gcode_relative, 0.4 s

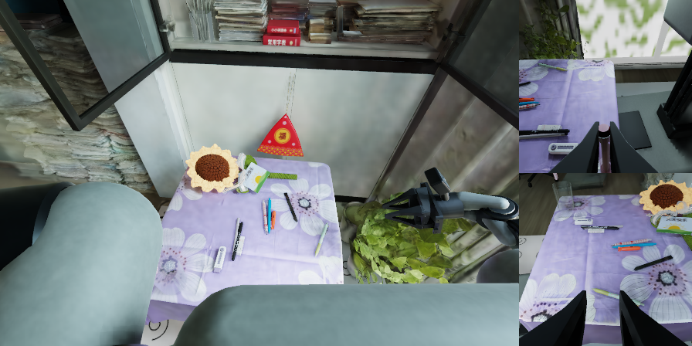R 386 -252 227, 15 91 -38, 99 -16 0, 26. L 287 272 245, -14 -93 -33, -99 15 -1, 8. Base. Camera 63 62 692, 70 -1 -72, -1 -100 0

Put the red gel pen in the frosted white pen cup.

T2 G91 G1 X-0.3 Y6.0 Z-36.8 A0.9 B-0.1 C0.6 S1.3
